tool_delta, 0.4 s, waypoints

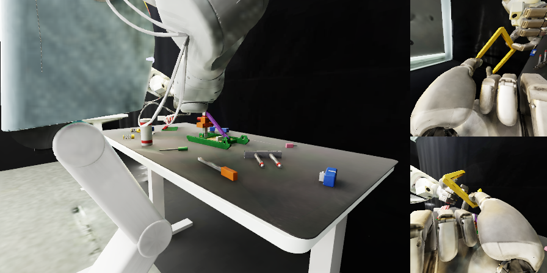R -40 -28 820, 6 -55 83, 55 -68 -49, 9, tips -33 -87 197, -29 -100 196, -18 -75 101, 2 -78 93, 20 -85 82. L -66 -72 928, 24 -35 -90, 75 66 -6, 19, tips -44 86 194, -43 113 194, -21 77 100, 0 79 94, 18 86 83. Camera 200, 0 19 98, 100 0 0

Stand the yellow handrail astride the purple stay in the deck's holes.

R506511511501502498491t500500500r500500500 L500513482501500500503t500501500i500499500
